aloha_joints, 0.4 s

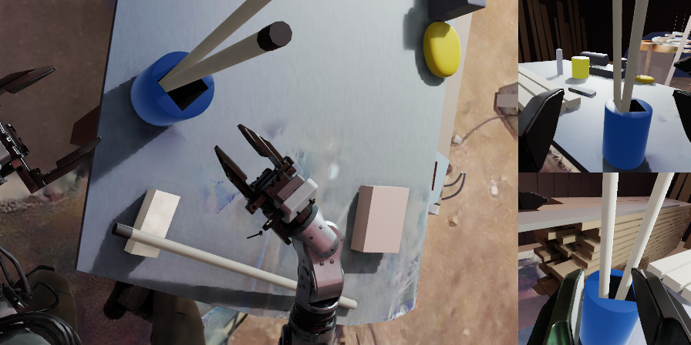R joints -44 -17 13 -19 20 32 37, 320 54 190, 42 91 -2, 90 -41 13, 33. L joints -18 24 55 -17 -28 36 -73, 277 242 193, 78 -58 21, -60 -80 4, 81. Camera 182 279 789, 17 -41 -90, 33 -84 44
[-0.322, 0.413, 0.960, -0.296, -0.490, 0.625, -1.277, 0.99, -0.776, -0.289, 0.228, -0.326, 0.341, 0.562, 0.654, 0.40]

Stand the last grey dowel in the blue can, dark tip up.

[-0.322, 0.413, 0.960, -0.296, -0.490, 0.625, -1.277, 1.00, -0.659, -0.765, 0.052, -0.612, 0.522, 0.853, 1.007, 0.58]
